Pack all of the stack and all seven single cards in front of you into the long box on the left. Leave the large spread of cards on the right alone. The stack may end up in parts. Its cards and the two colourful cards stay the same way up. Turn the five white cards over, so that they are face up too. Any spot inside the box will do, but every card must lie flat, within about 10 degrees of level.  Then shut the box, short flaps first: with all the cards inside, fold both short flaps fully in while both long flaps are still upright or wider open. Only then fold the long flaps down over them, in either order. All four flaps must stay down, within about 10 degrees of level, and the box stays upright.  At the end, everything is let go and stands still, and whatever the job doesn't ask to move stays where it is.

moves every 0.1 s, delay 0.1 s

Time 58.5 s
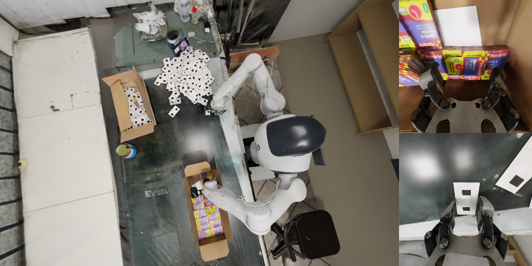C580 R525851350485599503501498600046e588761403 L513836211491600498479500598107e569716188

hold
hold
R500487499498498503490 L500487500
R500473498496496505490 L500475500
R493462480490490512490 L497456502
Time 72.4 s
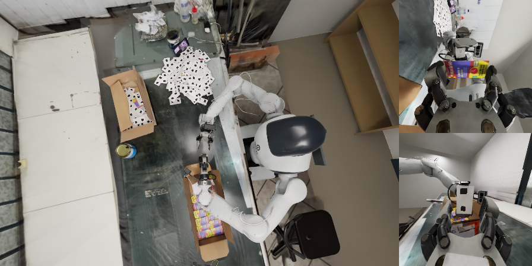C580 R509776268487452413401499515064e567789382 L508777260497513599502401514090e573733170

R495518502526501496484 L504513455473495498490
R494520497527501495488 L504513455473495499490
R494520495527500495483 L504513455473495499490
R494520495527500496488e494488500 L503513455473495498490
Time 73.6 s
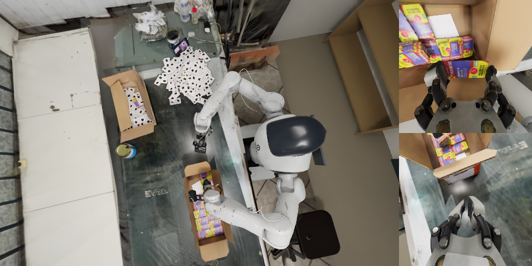C580 R501808264486566426402502520003e553770376 L512806216489598519482479596089e584705180

R503522478506500499500e488511476 L506550487482498497490
R506518475 L505557494494500498490
R505512482 L505551495
R504509489 L504541498
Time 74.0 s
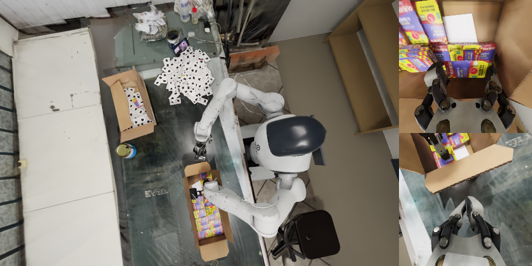C580 R502815255487571431402502520000e548772367 L513826212490599498480500598089e574709188

R501505496 L502525500e490518495
R501503499 L502513500e495512495
L500504500
hold
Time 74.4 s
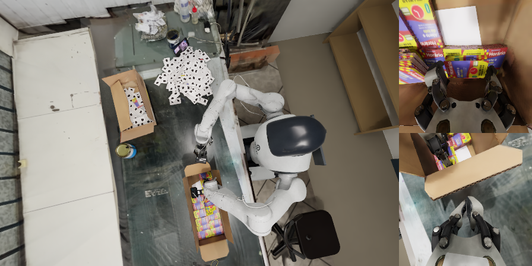C580 R502817253487572431402502520000e548773366 L513835212491600498480501598089e570716187

hold
hold
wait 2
L500500500499500500519
L500500500500500500519
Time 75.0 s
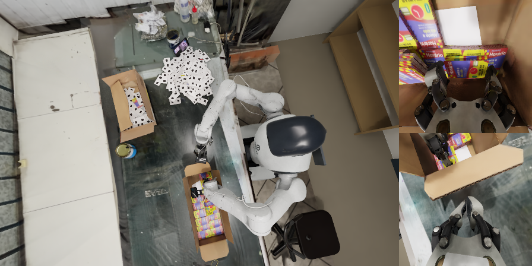C580 R502817253487572431402502520000e548773366 L513835211491600497479501598091e570716187

L500500501500500500515
hold
L500486500
L500472500
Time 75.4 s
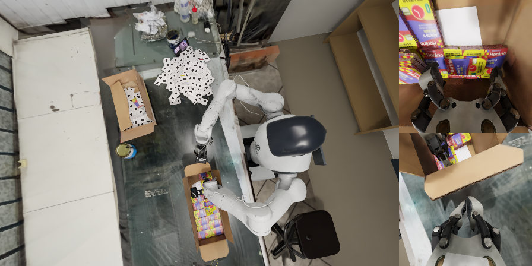C580 R502817253487572431402502520000e548773366 L514834211491600497479501598107e571715187

L498450499
L499437498
L501440479500501505474
L505450460499502508474e546478471
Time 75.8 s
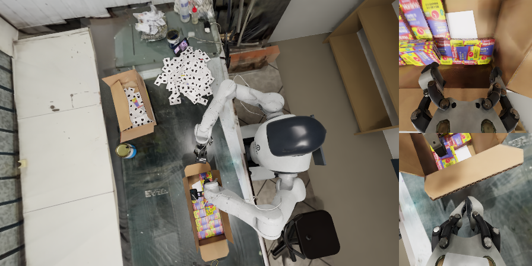C580 R502817253487572431402502520000e548773366 L514815210491600497480501598103e580705186

L511461447500501508460e550487463
L511466445501501509464
L513469441500501509460
L513470441500501510460
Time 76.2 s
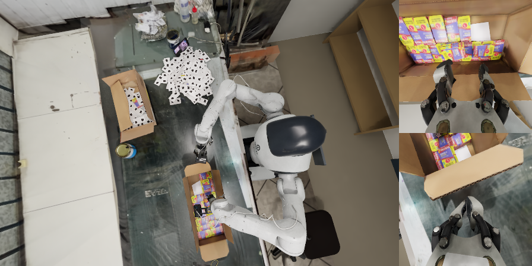C580 R502817253487572431402502520000e548773366 L518799188479598497483500599050e599700173

L517475441500501512460
L522481441500502513472e564519468
L528489443501502514489e569527470
L531494445502503516500
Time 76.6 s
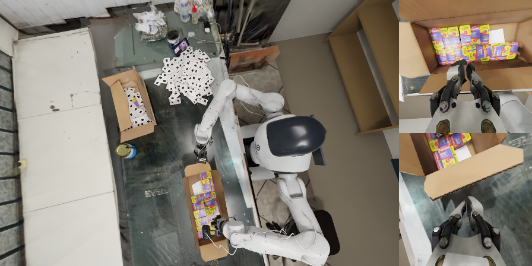C580 R502817253487572431402502520000e548773366 L525790163462592496488499599000e623703162

L533495445501503517500
L534495443500502516500
L535496441500502516500
L536497439500501516500
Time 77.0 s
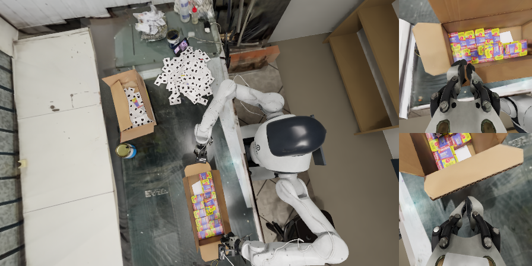C580 R502817253487572431402502520000e548773366 L539788140441581500495496600000e645710160

L536502440500501516500
L535506441500502516500
L527532461500501513500
L519556480500500509500
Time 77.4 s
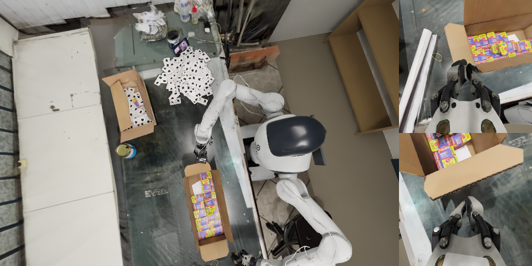C580 R502817253487572431402502520000e548773366 L552790118424564503501497600000e653716159

L513568496502501507500
L511568497501501507500
L493553498501500504500
L475538498501500502500
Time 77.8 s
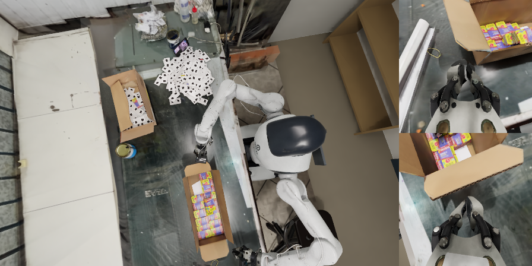C580 R502817253487572431402502520000e548773366 L556815114417555504503497600000e649729151

L466518498
L467508499
L476501498
L484501499
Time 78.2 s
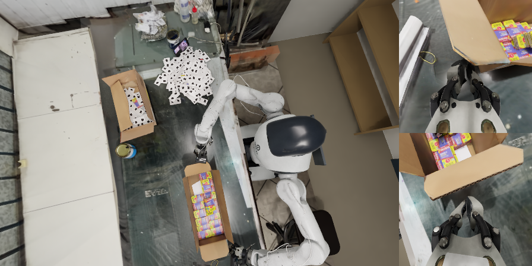C580 R502817253487572431402502520000e548773366 L545824114416554505503496600000e642738146

L493500499
L497499500
hold
hold
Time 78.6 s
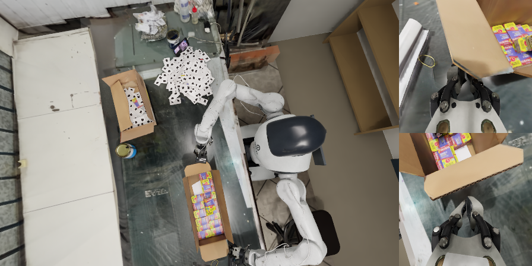C580 R502817253487572431402502520000e548773366 L542824114416554505503496600000e641739146

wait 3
L509498500
L519496501
L534493502
L542490503
L530470502498504496500
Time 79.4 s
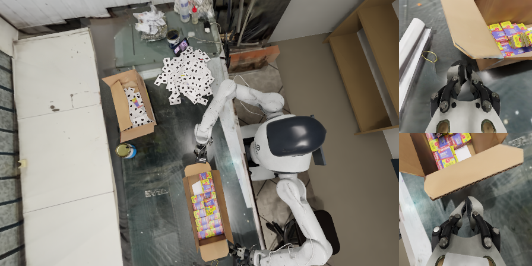C580 R502817253487572431402502520000e548773366 L551820114415553505503497600000e645734148

L514452504496508494500
L498437502494510496500
L492436503494510495500
L483447514492513493500
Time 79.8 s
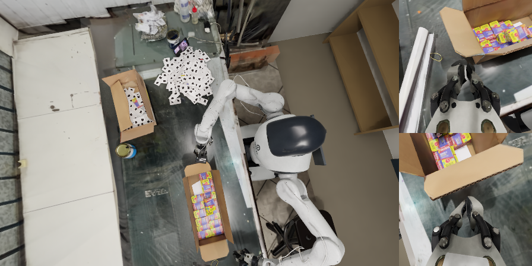C580 R502817253487572431402502520000e548773366 L556801115421560511514501599000e651723154

L478460524490517492500
L472481540489521490500
L469495548487523488500e476492496
L467502554488525487500e469495493
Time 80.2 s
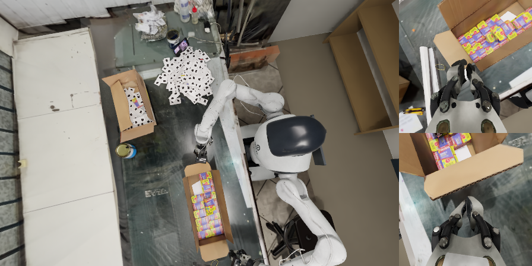C580 R502817253487572431402502520000e548773366 L547788126434573519539513591000e647718155

L468504553488525486500
L467504553489525487500
L467503554489524487500
L467503553488524487500
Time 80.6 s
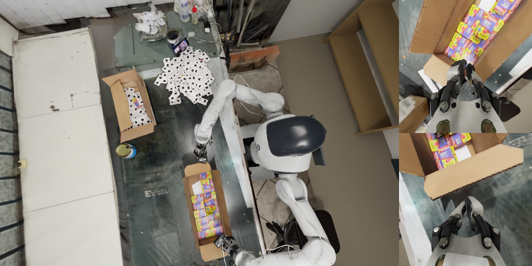C580 R502817253487572431402502520000e548773366 L535789146458588523571516569000e632716154

L468505553488525487500
L468514548488523487500
L470523542487522485500
L474542527487519485500e407488579
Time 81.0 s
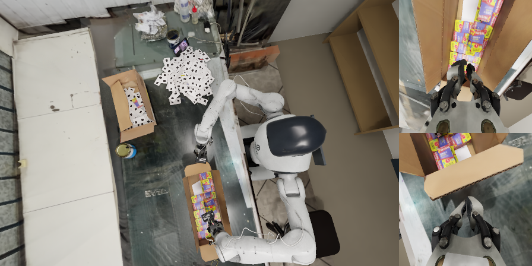C580 R502817253487572431402502520000e548773366 L521790166478596520591513540000e605704166

L474558520488517486500e421522548
L484562511493508489500
L492554503497501492500
L496537500498500495500
